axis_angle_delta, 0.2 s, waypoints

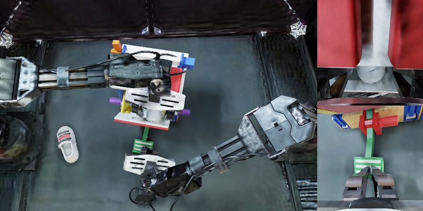R -45 32 23, 60 22 -77, -9 -94 -34, 0. L 24 -1 157, -4 4 -100, -21 -98 -3, 55. Camera -231 -17 837, 39 0 -92, -3 -100 -1

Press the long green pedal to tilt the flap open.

right position: 0.0 -0.1 -0.4; rotation: -0.99 0.16 0.01 0.5
left position: -1.0 0.4 2.7; rotation: -0.87 0.09 -0.48 4.1; gripper: 5.5
